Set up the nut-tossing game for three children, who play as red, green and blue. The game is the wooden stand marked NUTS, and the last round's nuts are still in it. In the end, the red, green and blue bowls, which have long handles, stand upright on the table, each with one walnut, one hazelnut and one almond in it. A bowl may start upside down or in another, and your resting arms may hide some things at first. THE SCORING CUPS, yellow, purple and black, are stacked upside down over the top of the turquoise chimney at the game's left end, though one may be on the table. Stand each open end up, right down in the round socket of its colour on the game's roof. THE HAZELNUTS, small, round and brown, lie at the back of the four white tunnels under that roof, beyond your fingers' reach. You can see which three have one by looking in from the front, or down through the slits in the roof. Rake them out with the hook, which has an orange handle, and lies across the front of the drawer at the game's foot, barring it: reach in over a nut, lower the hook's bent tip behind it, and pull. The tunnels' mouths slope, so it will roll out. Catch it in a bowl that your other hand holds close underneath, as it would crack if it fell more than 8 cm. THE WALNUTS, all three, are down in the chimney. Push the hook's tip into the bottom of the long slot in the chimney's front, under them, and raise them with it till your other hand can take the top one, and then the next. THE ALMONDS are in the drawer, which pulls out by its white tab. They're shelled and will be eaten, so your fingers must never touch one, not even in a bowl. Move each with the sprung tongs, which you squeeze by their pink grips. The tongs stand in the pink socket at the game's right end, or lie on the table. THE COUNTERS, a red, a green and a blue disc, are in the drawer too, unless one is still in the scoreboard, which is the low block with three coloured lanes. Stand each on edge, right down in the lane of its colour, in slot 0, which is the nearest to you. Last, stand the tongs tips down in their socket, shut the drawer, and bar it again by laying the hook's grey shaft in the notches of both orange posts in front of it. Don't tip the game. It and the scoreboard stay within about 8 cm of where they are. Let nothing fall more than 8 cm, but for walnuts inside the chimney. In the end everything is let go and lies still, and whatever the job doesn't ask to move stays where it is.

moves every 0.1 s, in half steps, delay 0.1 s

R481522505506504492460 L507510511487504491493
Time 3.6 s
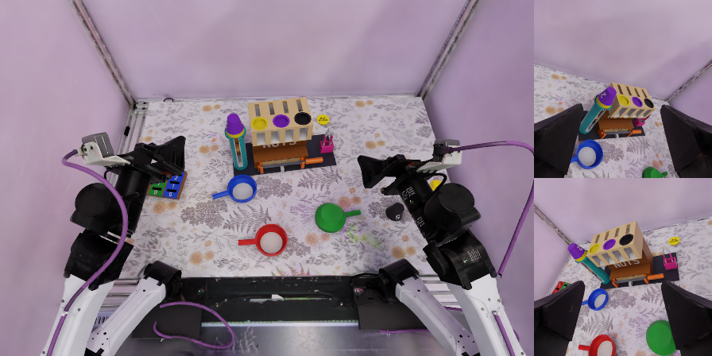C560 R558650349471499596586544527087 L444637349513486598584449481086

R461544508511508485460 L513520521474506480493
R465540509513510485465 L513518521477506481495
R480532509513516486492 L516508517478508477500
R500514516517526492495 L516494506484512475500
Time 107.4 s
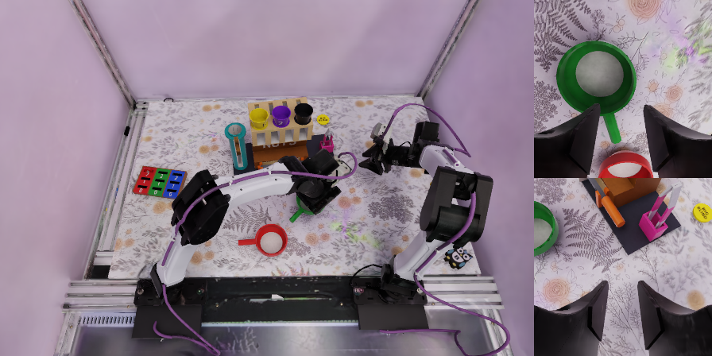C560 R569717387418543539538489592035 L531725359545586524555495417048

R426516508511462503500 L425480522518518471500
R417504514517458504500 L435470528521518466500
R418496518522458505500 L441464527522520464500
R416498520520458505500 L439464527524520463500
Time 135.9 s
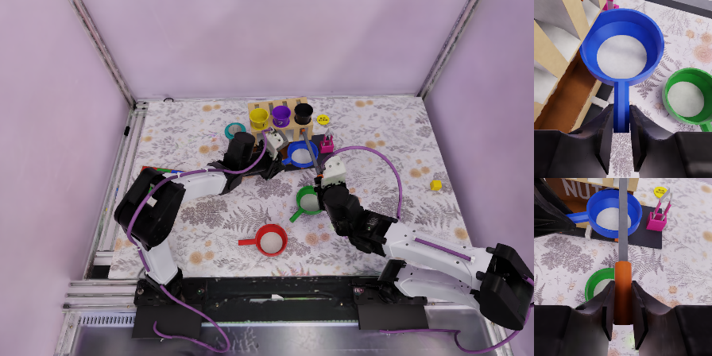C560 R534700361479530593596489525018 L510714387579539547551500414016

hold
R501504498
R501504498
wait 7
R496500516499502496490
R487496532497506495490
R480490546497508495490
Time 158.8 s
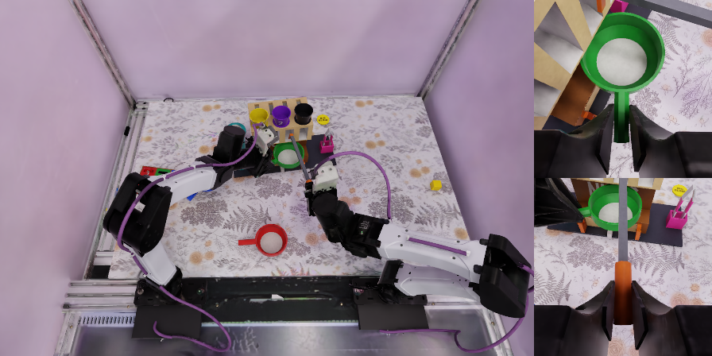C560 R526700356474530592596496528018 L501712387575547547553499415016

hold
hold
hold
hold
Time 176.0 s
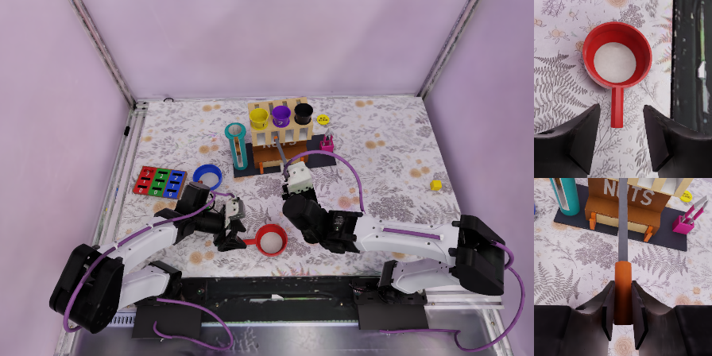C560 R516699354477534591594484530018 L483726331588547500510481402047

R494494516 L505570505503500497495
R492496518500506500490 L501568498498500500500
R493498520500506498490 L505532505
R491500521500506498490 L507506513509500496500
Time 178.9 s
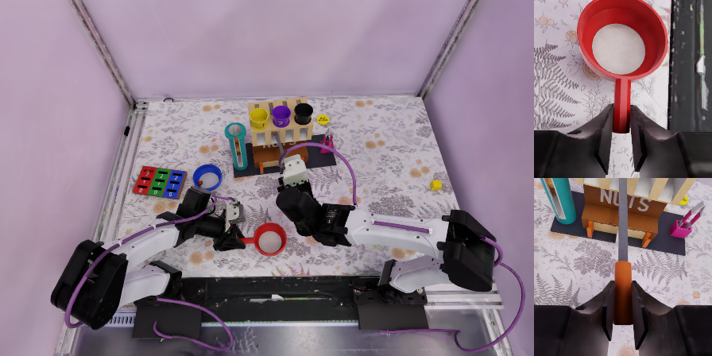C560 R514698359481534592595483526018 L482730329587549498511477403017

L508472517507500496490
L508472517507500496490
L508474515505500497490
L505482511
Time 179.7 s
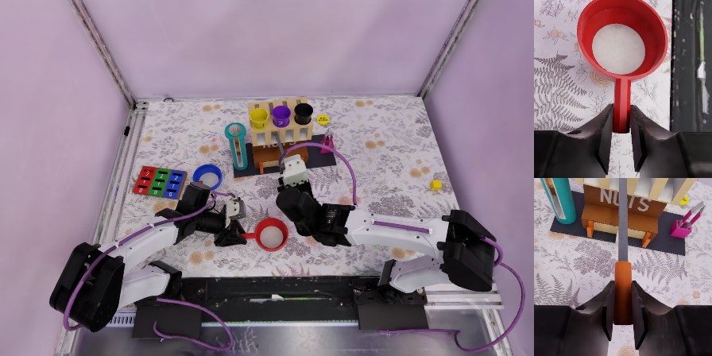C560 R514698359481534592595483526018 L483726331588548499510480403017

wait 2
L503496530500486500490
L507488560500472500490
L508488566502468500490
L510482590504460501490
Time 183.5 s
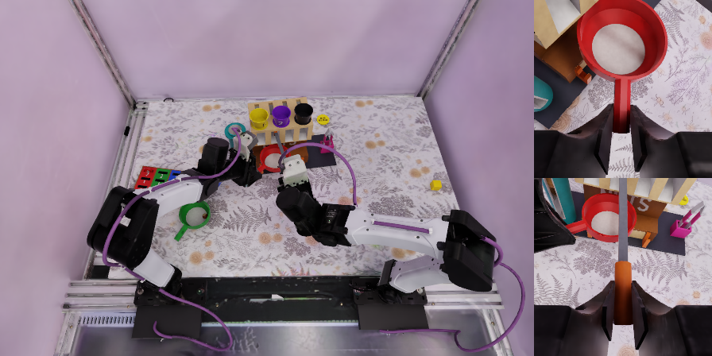C560 R514698359481534592595483526018 L490716380569549553569478431017

hold
hold
hold
hold
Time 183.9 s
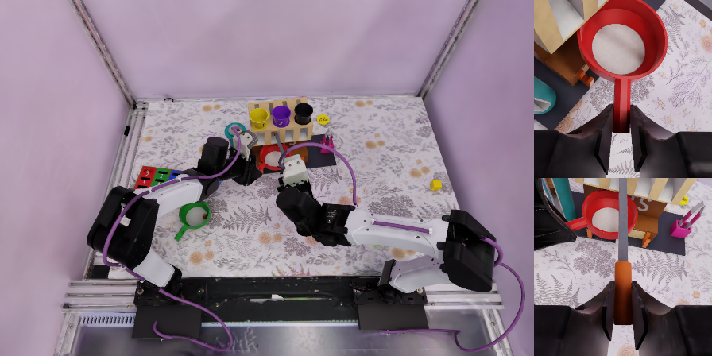C560 R514698359481534592595483526018 L490715381569547554569479431017

hold
R491496515500502500490
R483494531500506500490
R476490545500508500490
R475490549500510500490
R476492547500510500490
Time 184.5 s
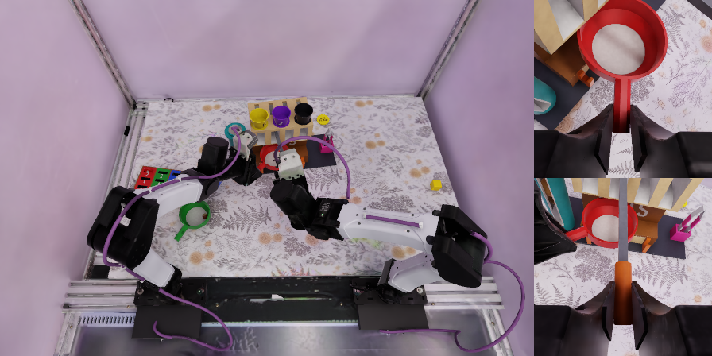C560 R511698365485534593596483522018 L490715381569547554569479431017

R476492547500508500490
R478496546500508500490
R483498547500510500490
R482500546500508500490
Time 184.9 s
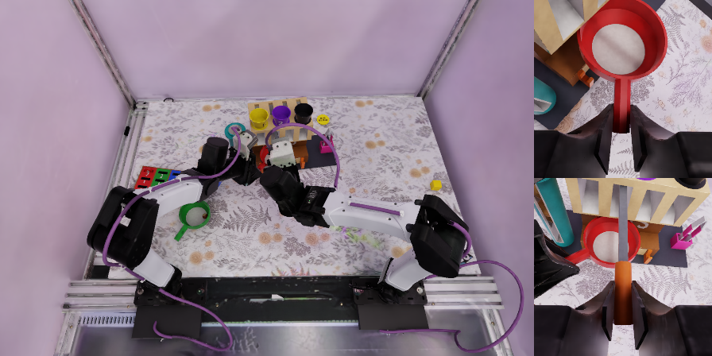C560 R507697372489534593597484517018 L490715381569547554569479431017

R482500546500508500490
R488506534500506498490
R490510527
R495520514499502494490
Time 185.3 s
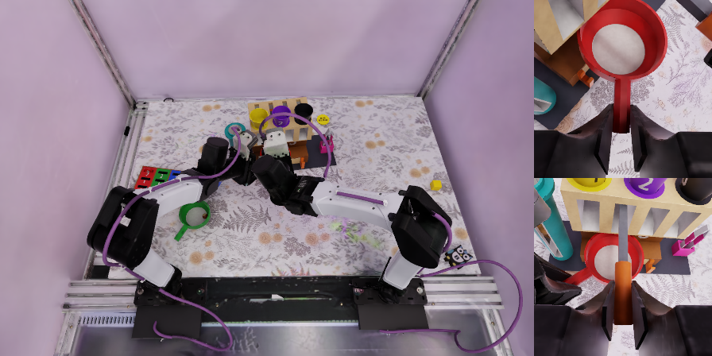C560 R504697379493534594598483513018 L490715381569547554569479431017

R498526507497500495490
R497518505
R499508502
R501500496
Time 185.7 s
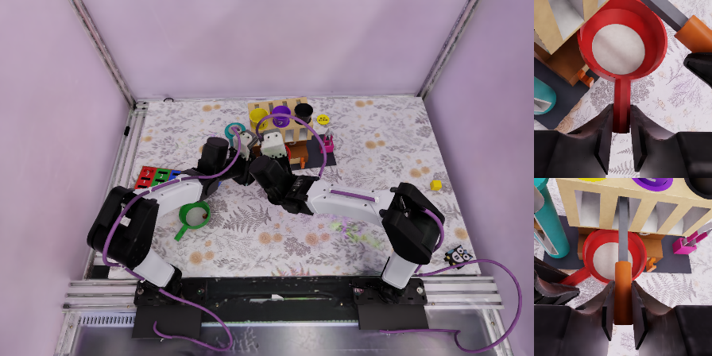C560 R504701380495536593597481513018 L490715381569547554569479431017

R505498486500498500490
R509500477500496498490
R515500468500494498490
R523500457500492498490
R524500449500490498490
R522496445500490500490
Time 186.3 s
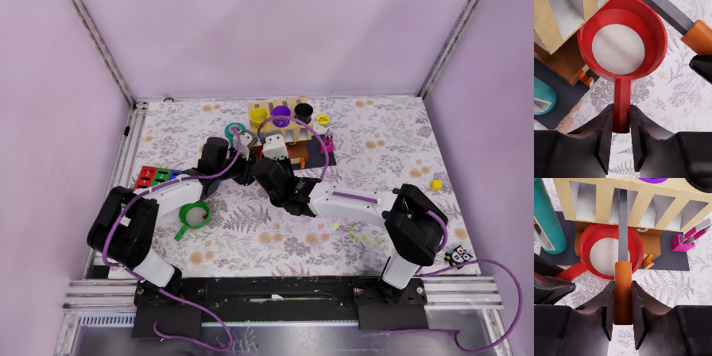C560 R507701377494536593597480514018 L490715381569547554569479431017

R520500446500490500490
R520504448500490498490
R524506447500490498490
R524506449500490498490
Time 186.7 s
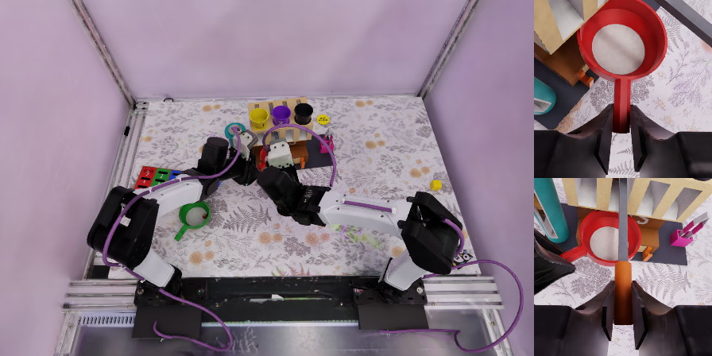C560 R508700370490536593596481518018 L490715381570547554569479431017

R526506448500490498490
R526508448500490500490
R526510448500490498490
R528512448500488498490
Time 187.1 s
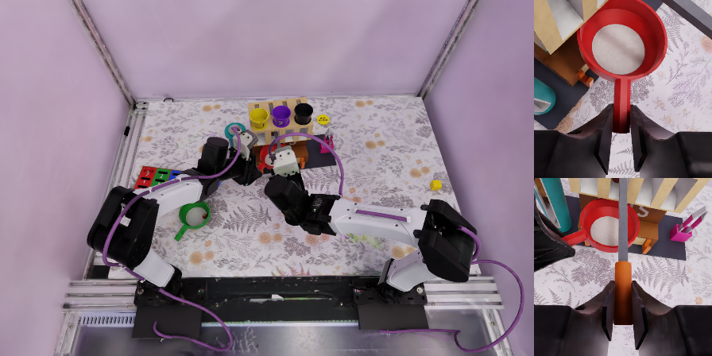C560 R511700364485535592596481522018 L490715381570547554569478430017

R527512452500488500490
R526512456500490500490
R520508462500490500490
R515506468500492500490
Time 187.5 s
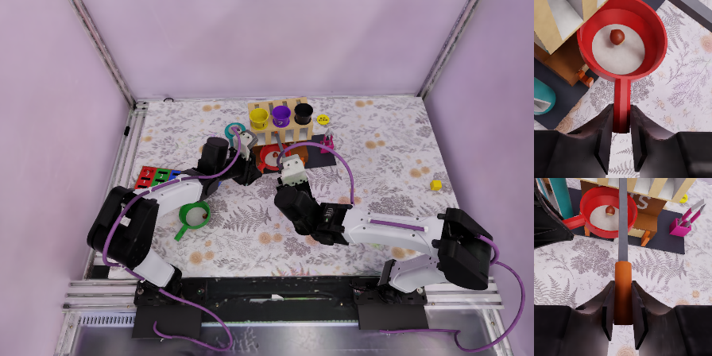C560 R514700359481535592595482526018 L490715381570547554569478430017

R515508470500492500490
R518510471500492500490
R518512471500492500490
R516510471500492500490
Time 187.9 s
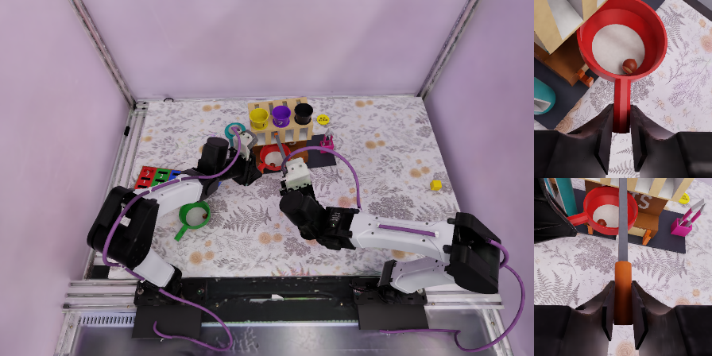C560 R515699356479533592595484528018 L490715381570547554569478431017

R513512476500494498490
R510514481
R509516485
R509518487
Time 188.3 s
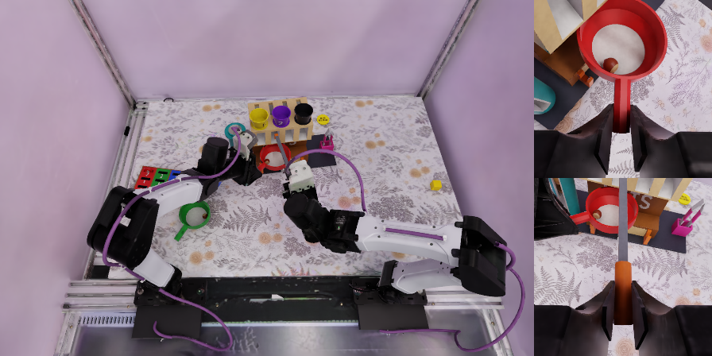C560 R516698355477532592595485529018 L490715381570548554569478431017

R509518487
R507516488
R506508492
R503502497
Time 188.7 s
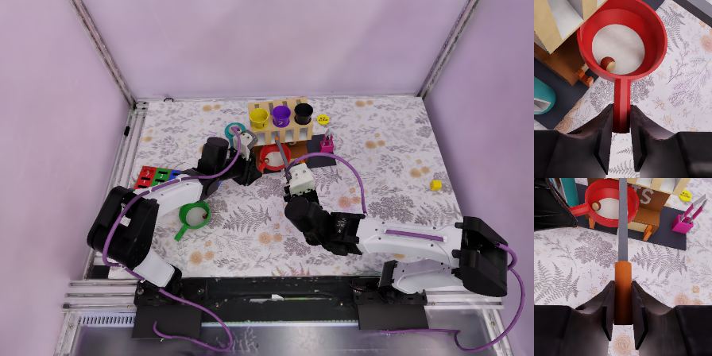C560 R517700353476534591594484531018 L490715381570548554569478431017

hold
hold
hold
hold
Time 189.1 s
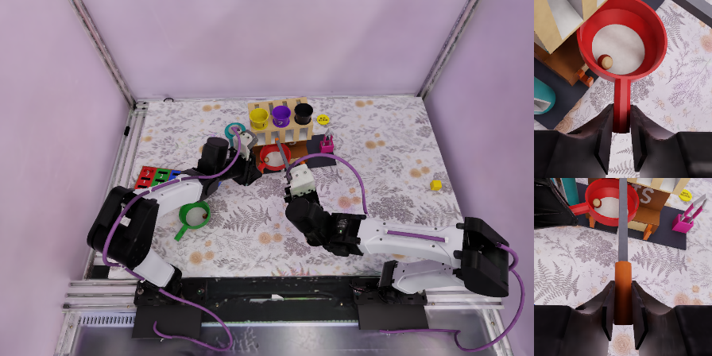C560 R517700353476534591594484531018 L490715381570548554569478431017

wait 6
L488504476502498500490
L475506450
L479514423
L490508408506500499490
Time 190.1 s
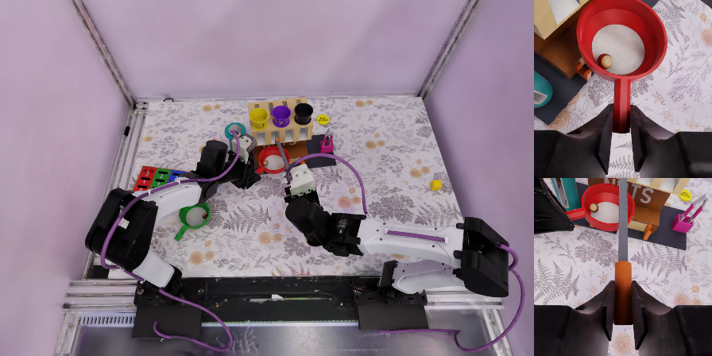C560 R517700353476534591594484531018 L488718377569549553569478431017

L502500423507500496490
L513504427507502496490
L514510431507502496490
L517514426507502496490
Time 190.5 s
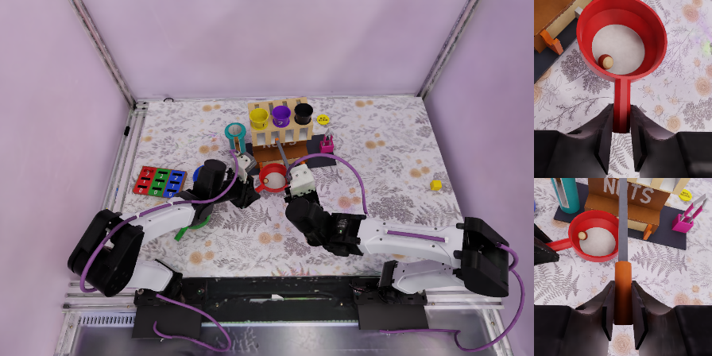C560 R517700353476534591594484531018 L489720363572549550565477428017

L520512423507502496490
L525506424509502494490
L524504430511500493490
L523508433510500491490
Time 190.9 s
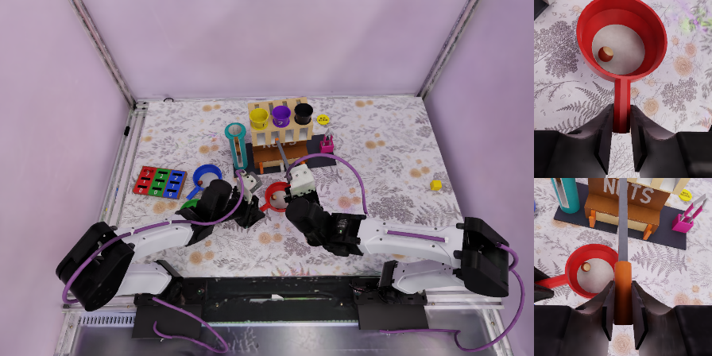C560 R517700353476534591594484531018 L494723348575549544560477423017

L523514433510502491490
L523516435510502489490
L516506463508498492490
L510522483508496490490
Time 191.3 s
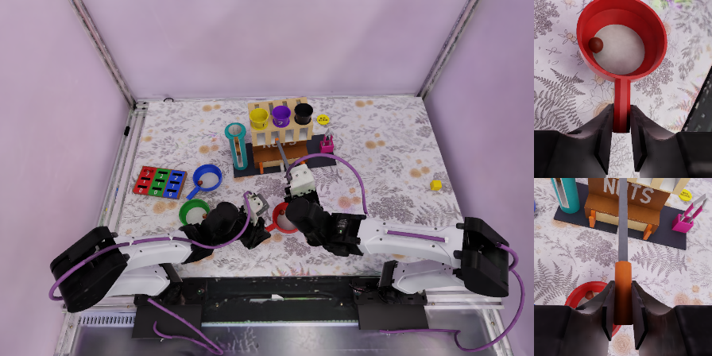C560 R517700353476534591594484531018 L499728333580548537552477418017

L506542501510496489490
L501544504508494492490
L493546498504496499490
L499518502507496496490
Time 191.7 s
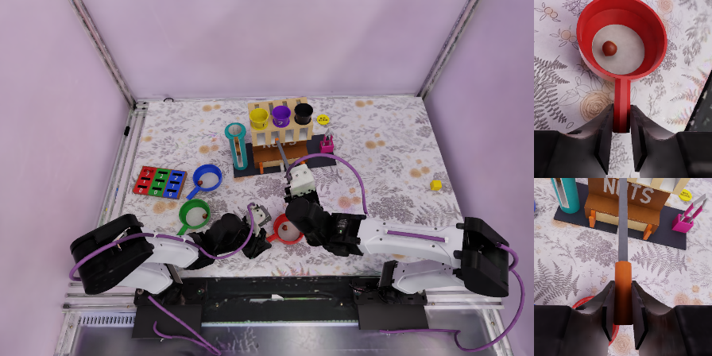C560 R517700353476534591594484531018 L498737331579550536552477418017

L497510505505496497490
L490512502504496499490
L490504502504496499522
L490504500504496499522
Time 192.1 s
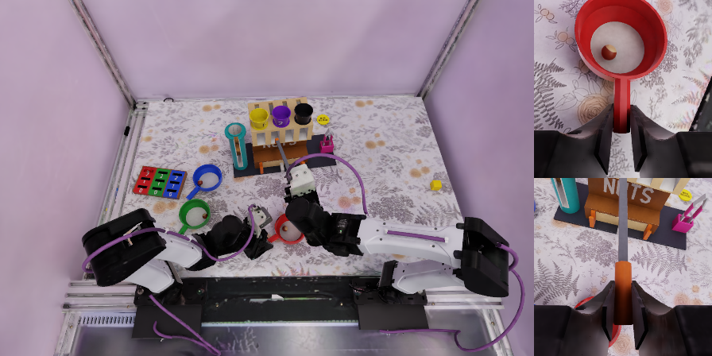C560 R517700353476534591594484531018 L500738332580548537552477417017

L489506498504496499520
L487508499
L487510499
L492506502
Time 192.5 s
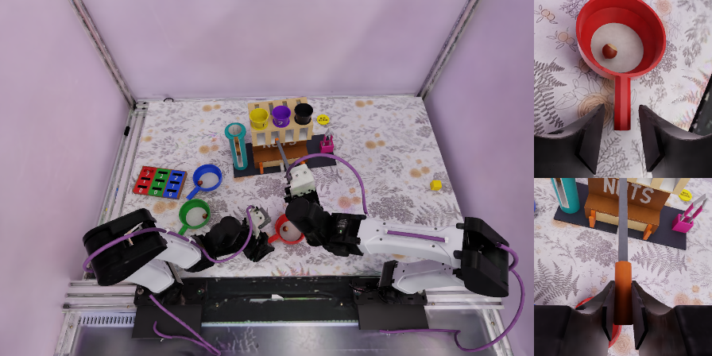C560 R517700353476534591594484531018 L499738331580547538552478417037

L497502503
hold
hold
hold
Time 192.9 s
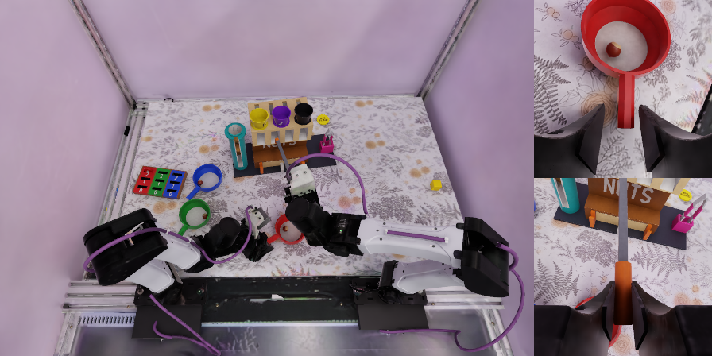C560 R517700353476534591594484531018 L498738332580546539553478418037

hold
L495476489498506507500
L491450480495510512500
L482432502502510508527
L481426531509510502527
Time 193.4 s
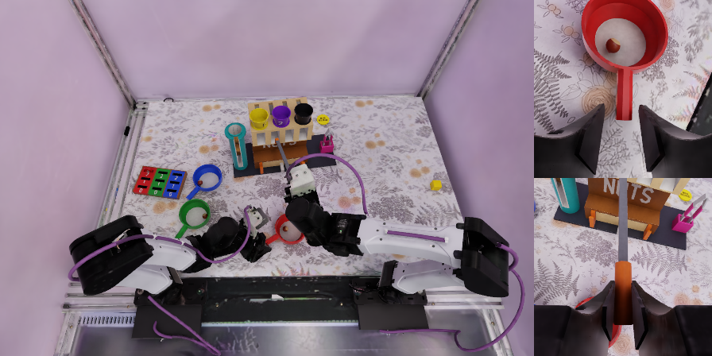C560 R517700353476534591594484531018 L498731331580545539552479417044

L470452544508510506519
L463464550506508509500
L473446548511510502500
L479424550515512494500
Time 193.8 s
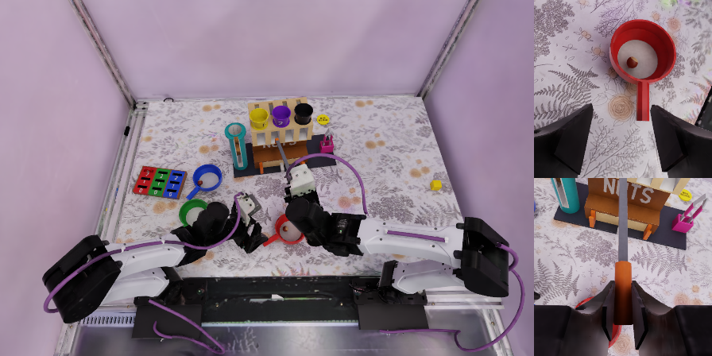C560 R517700353476534591594484531018 L491725340578545543554483418064

L492436533511512493500
R489512482499498502490 L490436535511512493500
R481524465497494505490 L490436535511512493500
R474534451495492505490 L482422552515508492500
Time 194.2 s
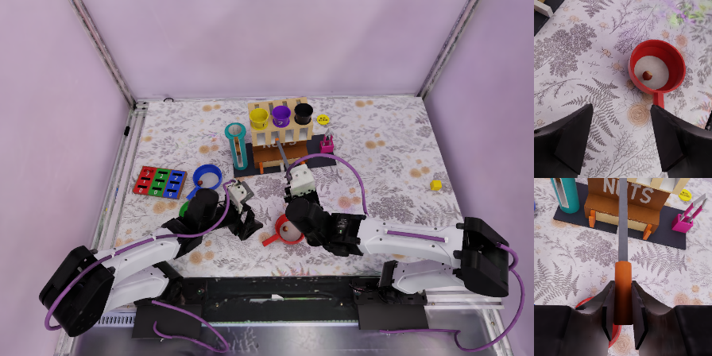C560 R516701352476534591594483531018 L488718347580540545554486417064

R477528458496494507490 L489428540515508492500
R467528467496492507490 L489428540515510492500
R460534471495488505490 L487430540515512492500
R446544466495482503490 L479420557516508490500
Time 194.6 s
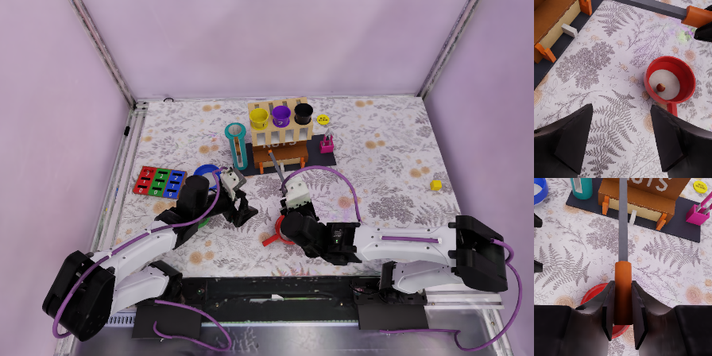C560 R513706346471536589592483536018 L484710355580535548555489417064

R452532471495484505490 L486432545513508493500
R446530482496482507490 L490436542513510493500
R440530492494480508490 L488438544513510495500
R433542496493476504490 L480430561515508492500
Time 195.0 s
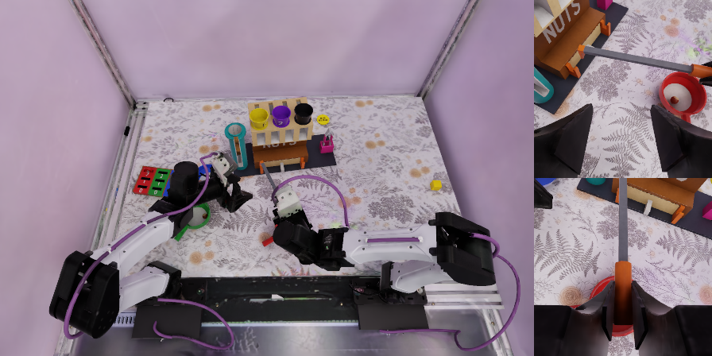C560 R508713343467539586589482542018 L481703363581529551555492417064

R443536495494478501490 L484436551513508495500
R449532510494482501490 L486438551513508495500
R453526526497486503490 L487438555515508494500
R452530541497488503490 L480434569515506494500
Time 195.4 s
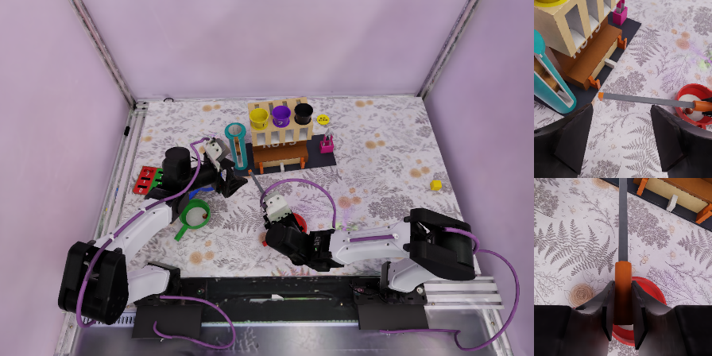C560 R502721344463543582585480549018 L477697373581525554556495418064

R456516531497488505490 L482442554513506495500
R453498526498488509490 L485438555515506494500
R450480525501488514490 L486438559517508494500
R447478529501490514490 L480434577517506494500
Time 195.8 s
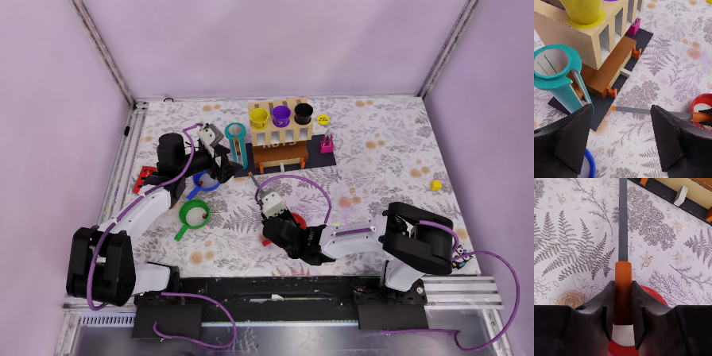C560 R502728347464547581584478550018 L474693381580523555558495418064

R452478524501492512490 L482442562516506496500
R454474522501494512490 L484444560516504496500
R455472519503494514490 L486446561516504496500
R458472523503496514490 L483448572516502496500
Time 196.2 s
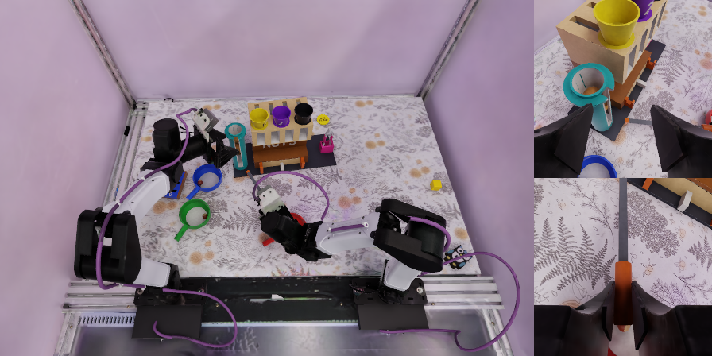C560 R500729351464547580583478551018 L471688392580519557559497419064

R462476522503496512490 L481452566514500497500
R465474517503496512490 L496466550512502497500
R464470511503494512490 L511476536510504498500
R465468509501494514490 L518482533510504498500
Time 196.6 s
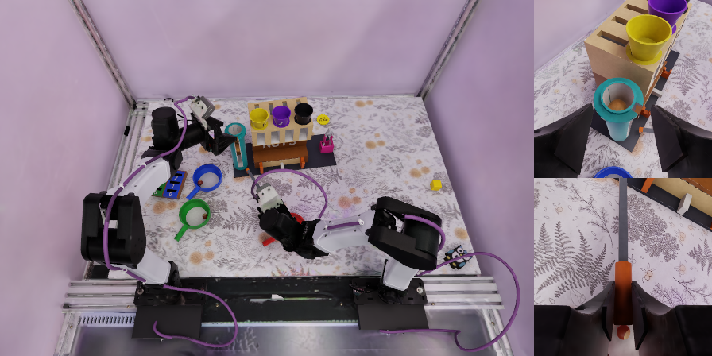C560 R500730352465547581584477550018 L469687401578517560561500420064

R465470509501494514490 L519484526508504498500
R465470509501494514490 L517480520508502498500
R469472508503494512490 L514476517508502498500
R478480503502496508490 L512478516508502498500
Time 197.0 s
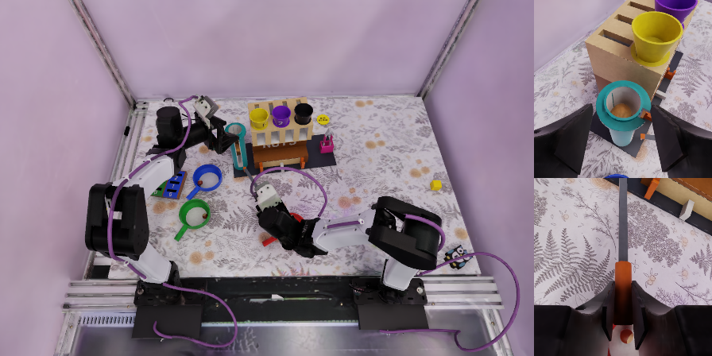C560 R496727353461545580584481551018 L471690403579517559560500420064

R490492500 L512484516506502499500
L512488516
L512488514
L509486512
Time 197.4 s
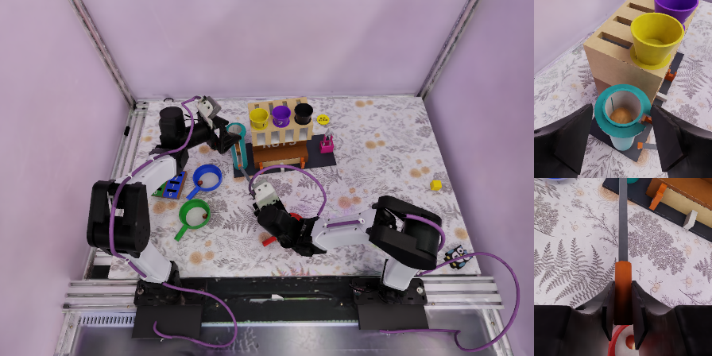C560 R495726353460544580583482552018 L472690404579516559559501420064

L506486509
L504486507
L504486507
L502486508
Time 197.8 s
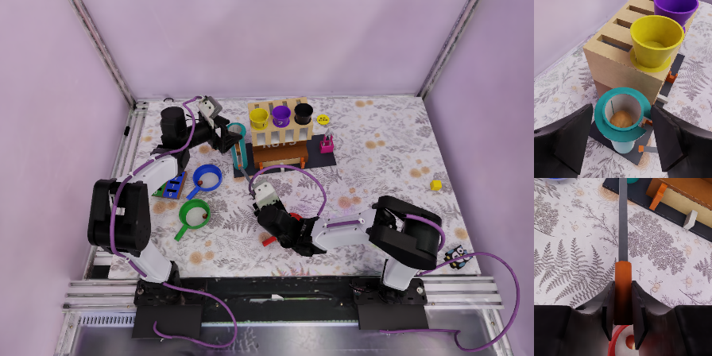C560 R495726353459544580583482552018 L473690404579516559559501420064

L502486508
L501488506
L501488504
L502494500
hold
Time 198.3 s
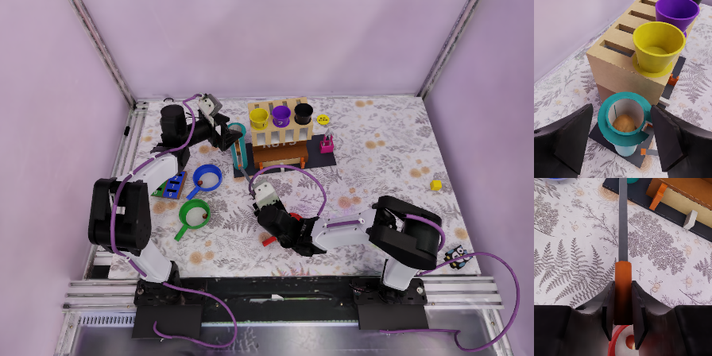C560 R495726353459544580583482552018 L473689406579515559559502420064

hold
hold
hold
hold
